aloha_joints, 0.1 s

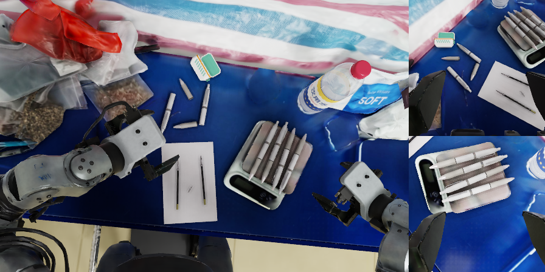R joints 8 -63 -34 -6 18 28 77, 217 -312 133, 44 42 -79, 72 -69 3, 77. L joints -63 54 -19 -30 -95 74 17, 275 19 194, 44 -67 -60, -85 -53 -3, 82. Camera 166 23 856, 17 -11 -98, 4 -99 12
[-1.097, 0.951, -0.330, -0.528, -1.658, 1.286, 0.289, 1.00, 0.146, -1.105, -0.592, -0.103, 0.310, 0.491, 1.351, 0.94]

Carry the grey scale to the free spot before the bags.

[-1.162, 0.616, -0.534, -0.209, -1.599, 1.170, 0.372, 1.00, -0.012, -1.170, -0.372, 0.099, 0.247, 0.317, 1.383, 0.92]
